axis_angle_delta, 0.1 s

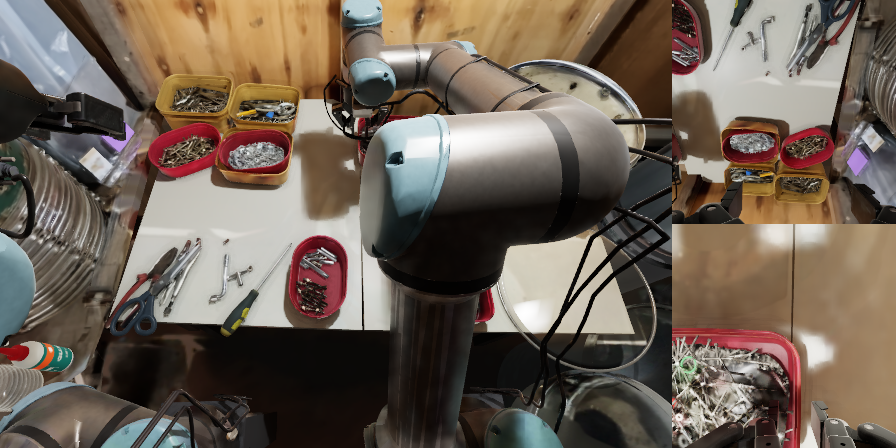R 689 -78 72, -1 -6 -100, 3 100 -6, 30. L 380 307 422, 48 -1 -88, 1 100 0, 87. Camera 74 10 762, 45 -3 -89, -2 -100 2

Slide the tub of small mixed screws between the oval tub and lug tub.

right position: -0.1 0.1 -0.7; rotation: 0.84 0.55 0.02 0.1; gripper: 2.9
left gripper: 8.7
